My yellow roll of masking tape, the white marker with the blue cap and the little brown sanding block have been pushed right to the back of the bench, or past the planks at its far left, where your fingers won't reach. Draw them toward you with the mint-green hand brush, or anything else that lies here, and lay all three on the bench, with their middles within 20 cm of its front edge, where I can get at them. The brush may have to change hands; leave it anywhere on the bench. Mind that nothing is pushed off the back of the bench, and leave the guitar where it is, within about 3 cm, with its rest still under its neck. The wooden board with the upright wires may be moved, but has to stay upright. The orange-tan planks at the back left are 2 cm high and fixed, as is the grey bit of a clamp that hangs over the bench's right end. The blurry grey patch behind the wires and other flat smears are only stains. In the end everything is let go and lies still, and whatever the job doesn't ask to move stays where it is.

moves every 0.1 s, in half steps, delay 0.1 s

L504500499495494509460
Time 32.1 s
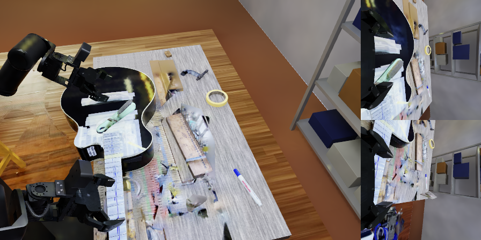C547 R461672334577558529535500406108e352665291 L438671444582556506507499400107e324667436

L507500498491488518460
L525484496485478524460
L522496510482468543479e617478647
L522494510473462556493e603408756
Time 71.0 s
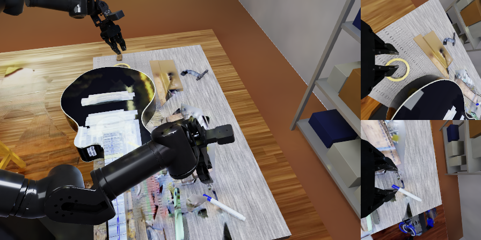C547 R521693364542590489487494401050e434636322 L428690538542587473446500416030e347607499

R516500461516548486500e476538472
R517498459514550484500e481530476
R518512457511544487500
R516530463510536489500
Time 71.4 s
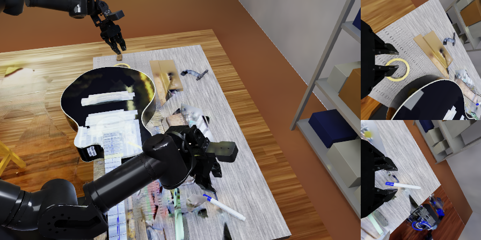C547 R526693356546587483453507412050e430642319 L428690538542587473446500416030e347607499

R513534475507524492500
R507532486503514497500
R505516493503506499500
R501504498e505496491
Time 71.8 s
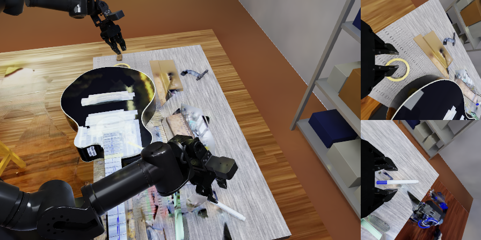C547 R528699352547586480443512419050e428644319 L428690538542587473446500416030e347607499

Re505494491
R503494497
R504494501
R502496501
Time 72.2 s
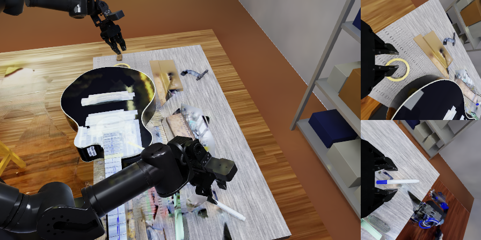C547 R528699351547586480443512419050e428644318 L428690538542587473446500416030e347607499

hold
hold
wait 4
R509508493494500494488
R516518485490498486488
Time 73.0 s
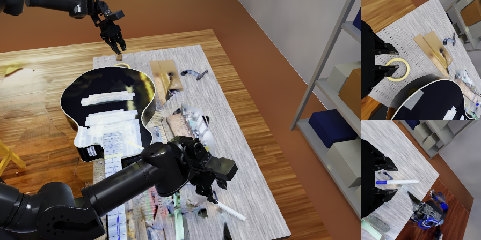C547 R528699351548585479443512419049e428644318 L428690538542587473446500416030e347607499

R522538480487496483491
R524552475485498482500
R514550484491498490500
R506540496
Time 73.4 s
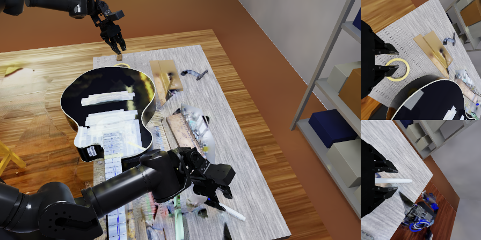C547 R533707347559576473446512416038e428645320 L428690538542587473446500416030e347607499

R508522496
R504512499e511484504
R504504501e509488499
R505498498
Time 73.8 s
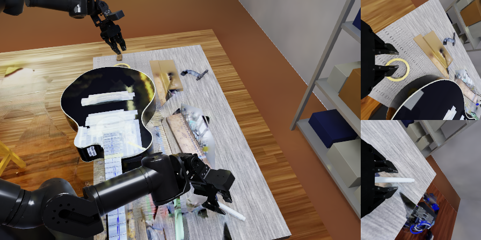C547 R534710347559577474446513417038e429643321 L428690538542587473446500416030e347607499

hold
hold
R500502500500500500462
R500500500500500500462
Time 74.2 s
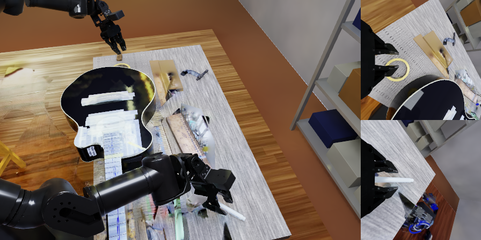C547 R534710346559576473447512416026e429643321 L428690538542587473446500416030e347607499

R500500500500500500474
R499500502500500500486
R499500502500500500486
R499500502500500500486
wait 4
R500478500500496500490
R500456500500492500490
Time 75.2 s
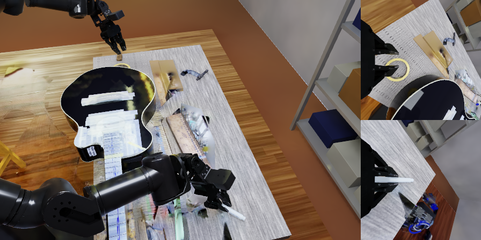C547 R534709347559576474448512416015e429643319 L428690538542587473446500416030e347607499

R483442524504474501490
R462442552507458505490
R446458572508448503490
R438474582508444503490
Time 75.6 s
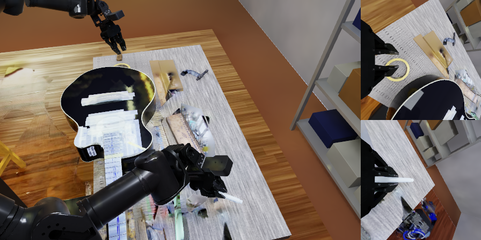C547 R528697357562578494471515405015e427645308 L428690538542587473446500416030e347607499

R430488575507444505490
R431486560507444505490
R433488533505444504490
R434490517505444504490
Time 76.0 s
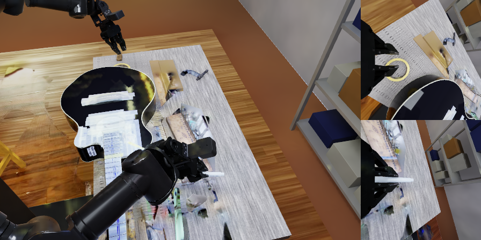C547 R514694371556580524512520403015e426644297 L428690538542587473446500416030e347607499

R436494496505446504490
R435494485505446504490
R435494468505446504490
R437496458505446504490
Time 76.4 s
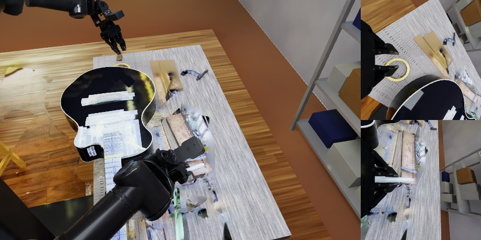C547 R499693370538579548549527417015e425638283 L428690538542587473446500416030e347607499

R438498448503446503490
R437498445503446503490
R437500445505446504490
R437506445505446504490
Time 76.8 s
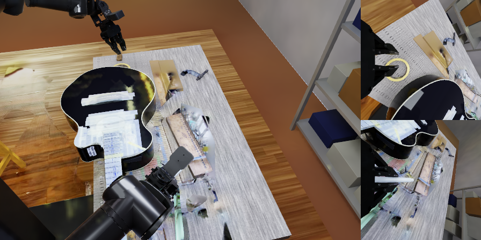C547 R487692362516577562574532441015e423631272 L428690538542587473446500416030e347607499

R446518450503446503490e489480472
R452528457503446503490e495492490
R461544467504446506490
R469560468504448506490
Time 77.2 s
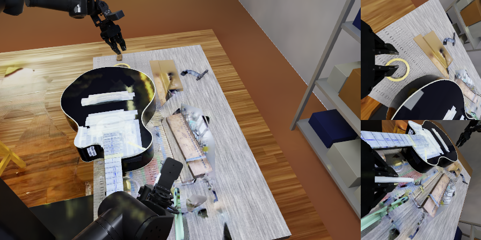C547 R475697352483574566592536483015e423627269 L428690538542587473446500416030e347607499

R478562477504454506490
R483558481502458505490
R491540488503472503490
R496526492501484503490
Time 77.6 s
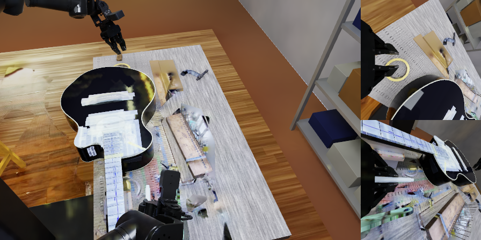C547 R471708349462571560591539512015e425630275 L428690538542587473446500416030e347607499

R498512495500494500490
hold
hold
hold
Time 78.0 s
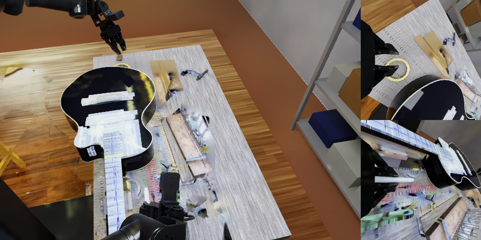C547 R471709349460571559591539515015e426631277 L428690538542587473446500416030e347607499

hold
R501500498499500502516
R501500498500500500516
R500500500500500500513
hold
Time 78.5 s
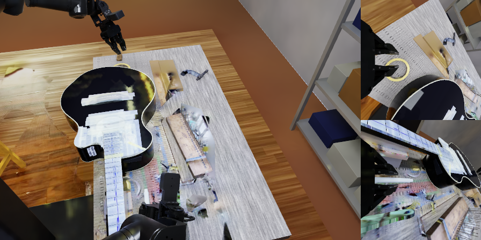C547 R471709348460571559591539515029e426631277 L428690538542587473446500416030e347607499

R500488500
R500478500
R504450501500500494500
R505426504502500488500
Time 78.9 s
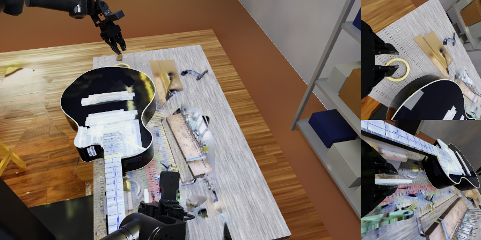C547 R471706348460571558591539515029e426630275 L428690538542587473446500416030e347607499

R509416505504500482500
R509420505502500482500
R505442504503498486500
R505462504503498491500
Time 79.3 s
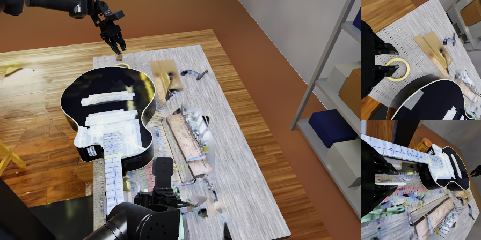C547 R472690350469574560595528516029e424623268 L428690538542587473446500416030e347607499

R502484501
R502492501
hold
hold
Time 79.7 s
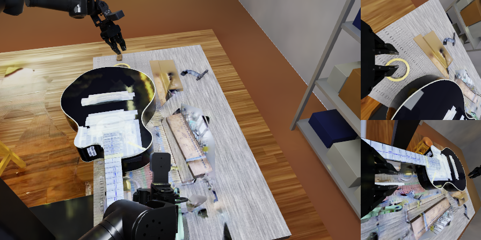C547 R472688350469574560595526516029e424622266 L428690538542587473446500416030e347607499

hold
hold
hold
hold
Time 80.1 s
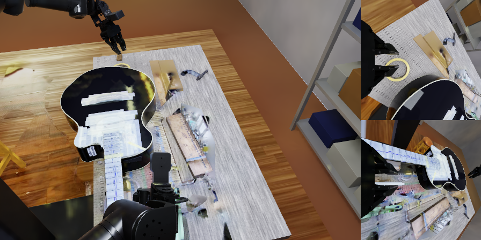C547 R472688350470574560595526516029e424622266 L428690538542587473446500416030e347607499

hold
hold
hold
hold
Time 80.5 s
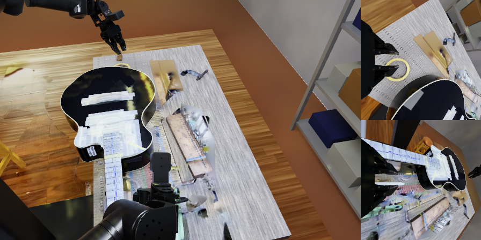C547 R472688350470574560595526516029e424622266 L428690538542587473446500416030e347607499

hold
hold
hold
hold
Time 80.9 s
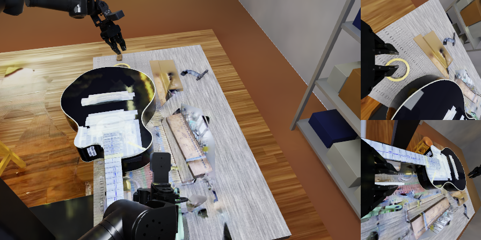C547 R472688350470574560595526516029e424622266 L428690538542587473446500416030e347607499

done
